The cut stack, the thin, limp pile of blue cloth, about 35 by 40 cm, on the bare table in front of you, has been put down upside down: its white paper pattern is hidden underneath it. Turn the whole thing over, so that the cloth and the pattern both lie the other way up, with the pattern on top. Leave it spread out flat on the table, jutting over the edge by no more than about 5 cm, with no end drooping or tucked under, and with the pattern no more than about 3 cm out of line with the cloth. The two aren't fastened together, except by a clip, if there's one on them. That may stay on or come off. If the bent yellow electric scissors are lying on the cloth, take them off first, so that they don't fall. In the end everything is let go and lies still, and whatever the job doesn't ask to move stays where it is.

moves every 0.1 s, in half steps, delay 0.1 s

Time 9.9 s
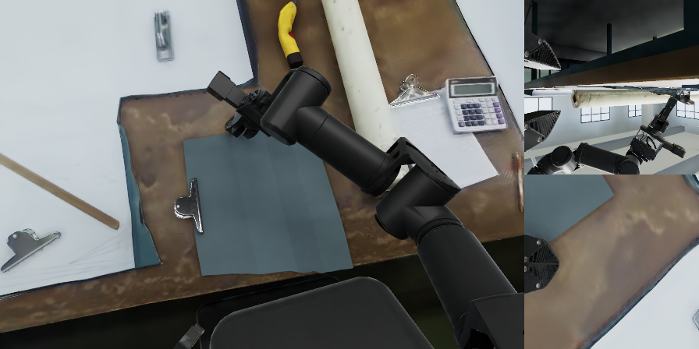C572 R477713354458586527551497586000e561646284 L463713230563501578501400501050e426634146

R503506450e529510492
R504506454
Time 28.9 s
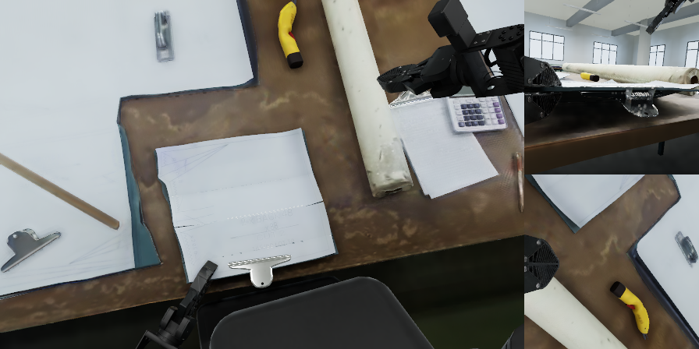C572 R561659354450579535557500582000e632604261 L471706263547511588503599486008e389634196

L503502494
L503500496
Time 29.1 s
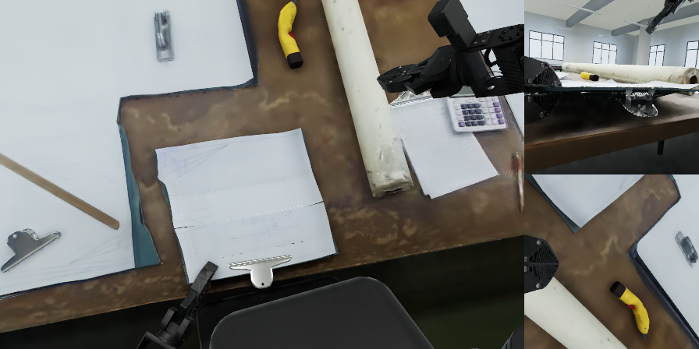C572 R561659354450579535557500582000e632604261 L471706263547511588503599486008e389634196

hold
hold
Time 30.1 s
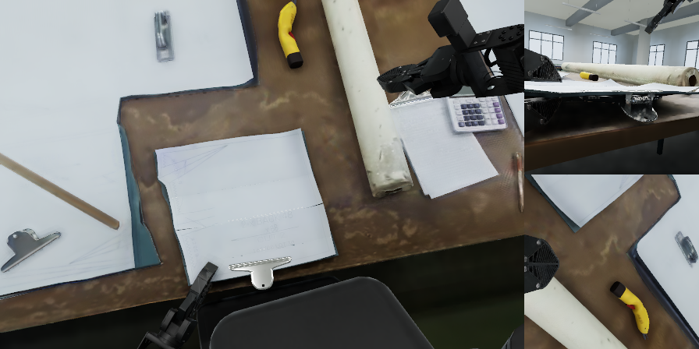C572 R561659354450579535557500582000e632604261 L471706263547511588503599486020e389634196

hold
L477500489
L457500478
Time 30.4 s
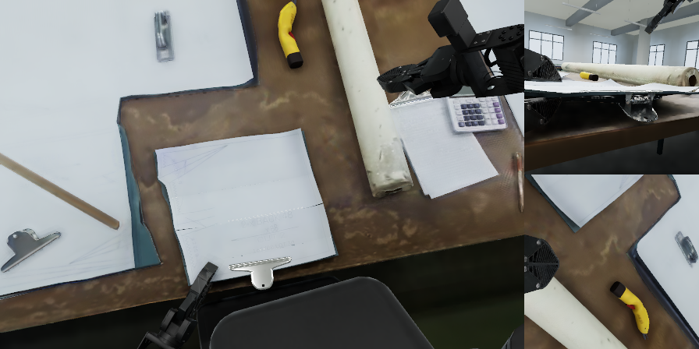C572 R561659354450579535557500582000e632604261 L470706262547510588504599487020e389633195

L441506472
L441504472
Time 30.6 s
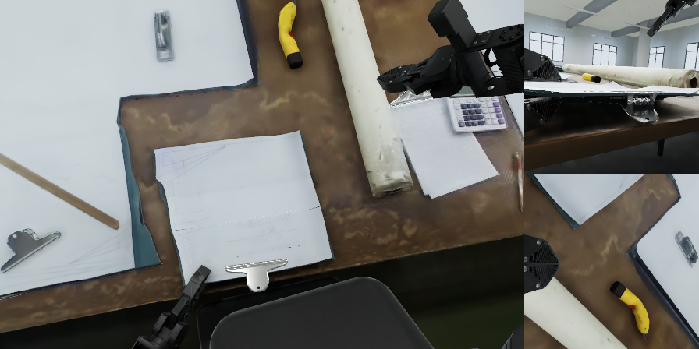C572 R561659354450579535557500582000e632604261 L466706260547510588503599487020e388630195

L444504470
L444504470
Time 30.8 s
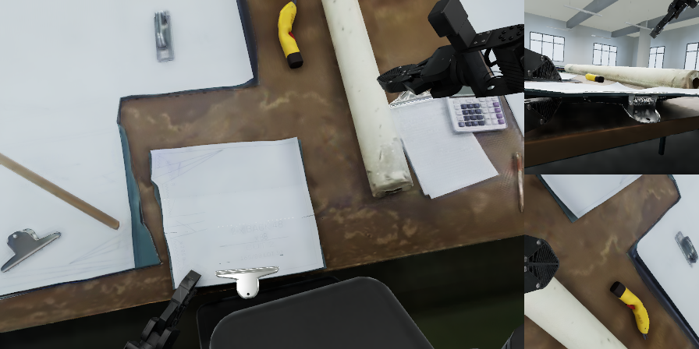C572 R561659354450579535557500582000e632604261 L460706257547510588503599487020e386627194

L450488467
L454472465
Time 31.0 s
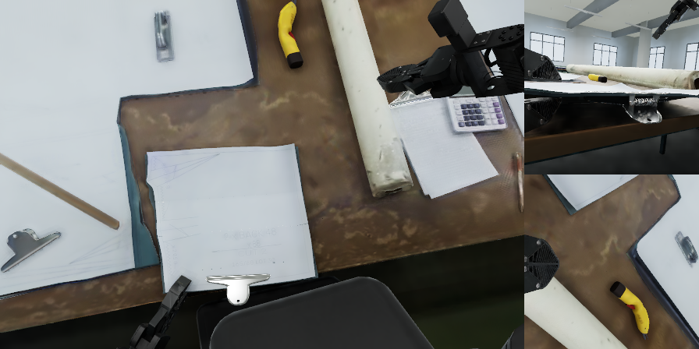C572 R561659354450579535557500582000e632604261 L455705254547510588503599487021e385623193

L467442459500500500512
L476422456500500500512
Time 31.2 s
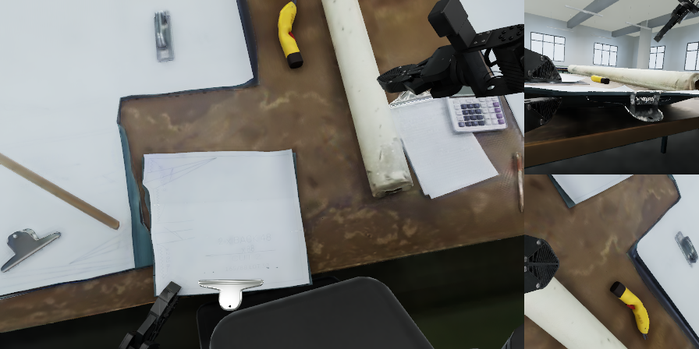C572 R561659354450579535557500582000e632604261 L451701251547510588503599487022e384618192

L480414453498500500517
L480412453498500500511
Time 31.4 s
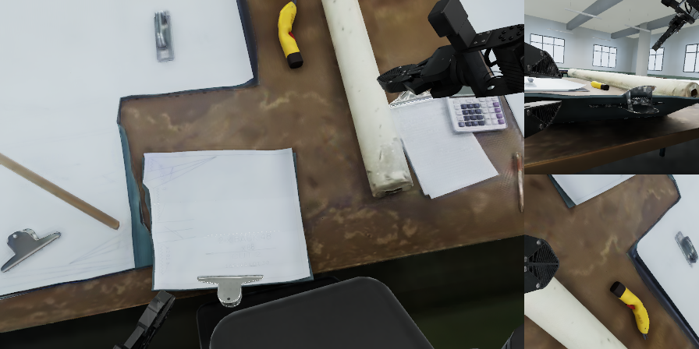C572 R561659354450579535557500582000e632604261 L449693247548510587503599487031e382609190

L488450472498500502507
L495488489
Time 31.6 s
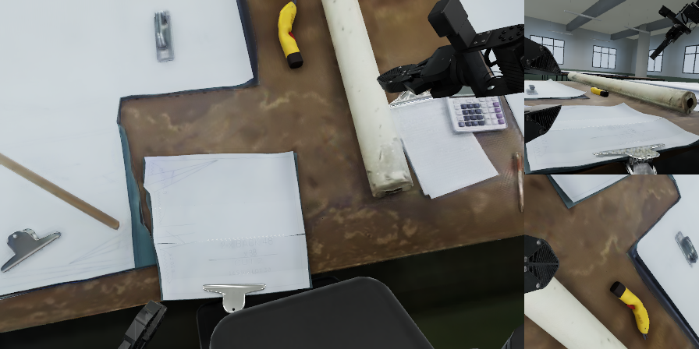C572 R561659354450579535557500582000e632604261 L447685243548510587503599487038e382601189

hold
hold
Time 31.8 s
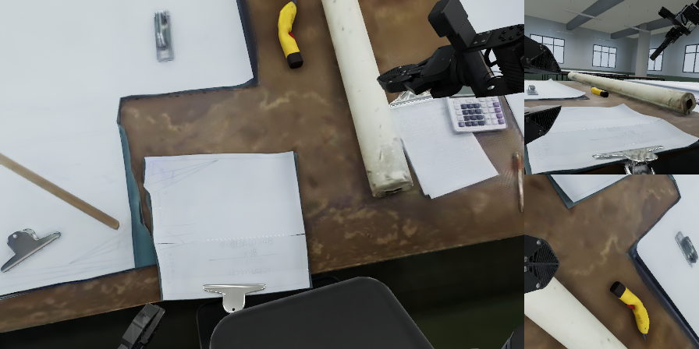C572 R561659354450579535557500582000e632604261 L447684242548510587503599487040e382599189

hold
L492512503486502510495
L485520506475506519495
L482516512475508521492
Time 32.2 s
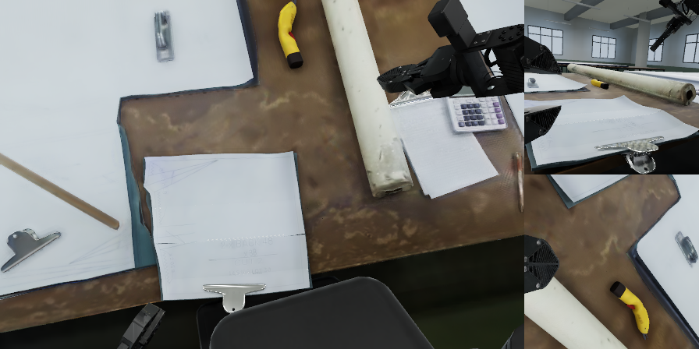C572 R561659354450579535557500582000e632604261 L446686242548519586498598480038e382596189

L484516514475508521494
L484516514475508521491
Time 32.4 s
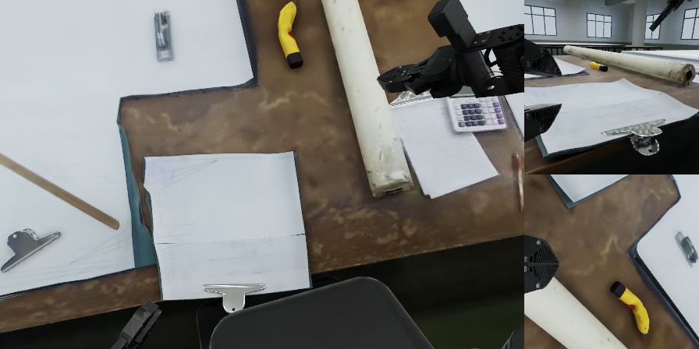C572 R561659354450579535557500582000e632604261 L445688242548531582490595470034e383589189

L484514514475508521493
L484516516475508523490
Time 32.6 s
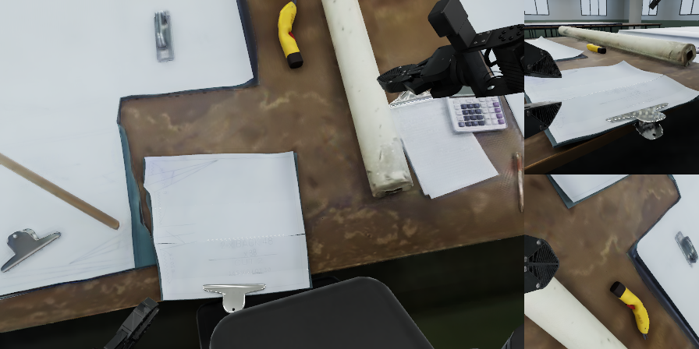C572 R561659354450579535557500582000e632604261 L443691243548543577481590461029e384583189

L484516516475508523493
L486514516475508521491
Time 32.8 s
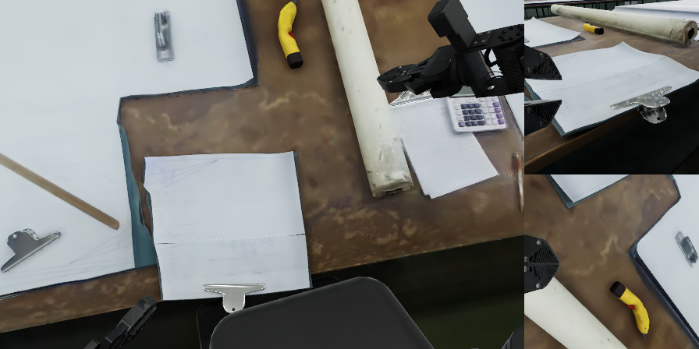C572 R561659354450579535557500582000e632604261 L441694244545557569471582451022e385576190

L486514516475510521493
L486514516475510521490
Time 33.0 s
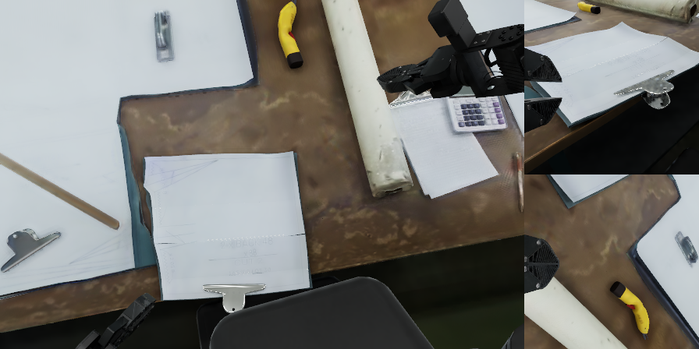C572 R561659354450579535557500582000e632604261 L439696245542567561463574444018e386572191

L484514516475508521493
L486514516475508521493
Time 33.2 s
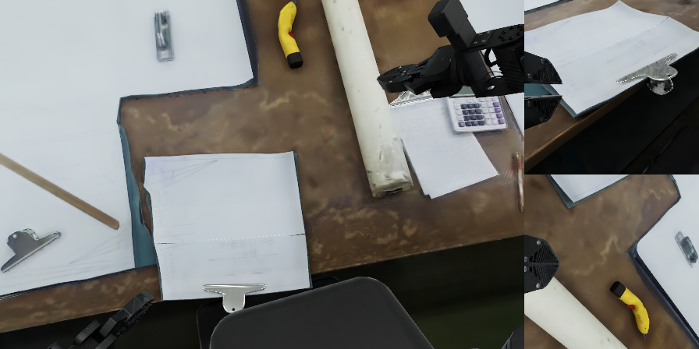C572 R561659354450579535557500582000e632604261 L438698245539574554458567439014e387570191

L487514518475510521500
L487516518477510521495
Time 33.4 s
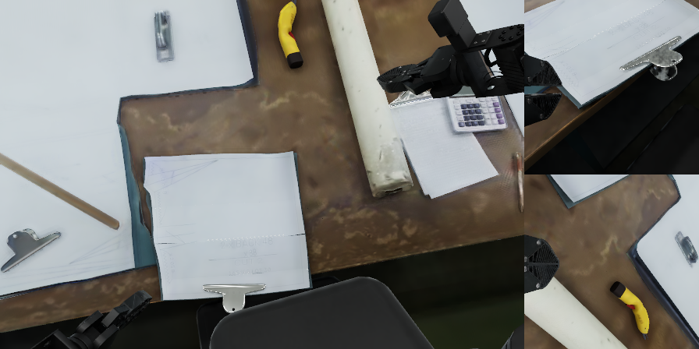C572 R561659354450579535557500582000e632604261 L436700246534582545451557434009e387569192

L489520521479510519500e487520520
L497542520486506512494
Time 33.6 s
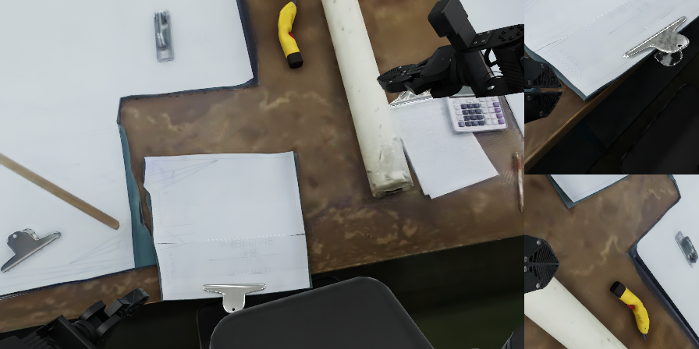C572 R561659354450579535557500582000e632604261 L434702247529589536445546431004e387570193

L500562516493504507500
L501552508
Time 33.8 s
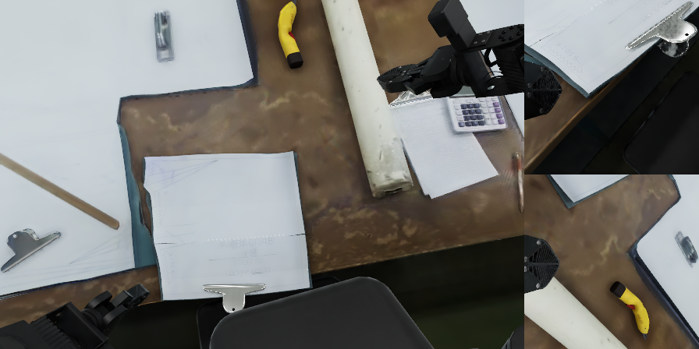C572 R561659354450579535557500582000e632604261 L434709249526592531441540430000e384577195

L499530504
L498520502
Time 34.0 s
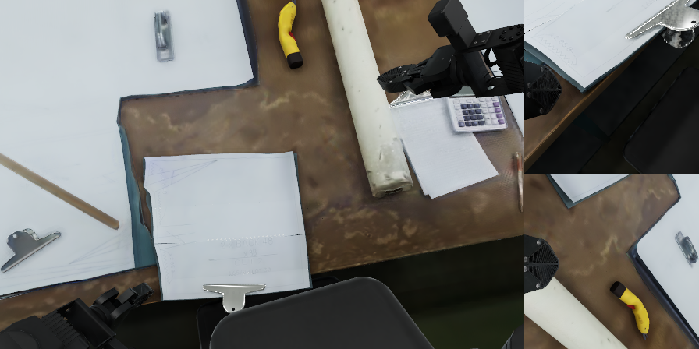C572 R561659354450579535557500582000e632604261 L434712249526592531441540430000e382582196

L498518502
L498518500
